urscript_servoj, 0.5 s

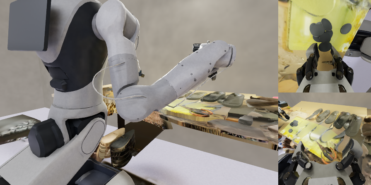R joints -106 -69 149 -117 -13 -47 76, 352 -444 193, 88 37 -30, 37 -93 -5, 126. L joints -1 -75 35 -58 -11 -43 -37, 501 60 59, -7 -42 -90, -95 -23 18, 38. Camera -410 -588 235, 83 54 -17, 54 -84 -1
servoj([-1.8559, -1.1998, 2.6077, -2.0470, -0.2324, -0.8242, 1.3203]) # right
rq_move(0) # right
servoj([-0.0252, -1.3047, 0.6062, -1.0110, -0.1879, -0.7493, -0.6377]) # left
rq_move(178) # left

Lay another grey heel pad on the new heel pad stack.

servoj([-0.1607, -1.2490, 0.5719, -1.2944, -0.1278, -0.5952, -0.7698]) # left
rq_move(207) # left
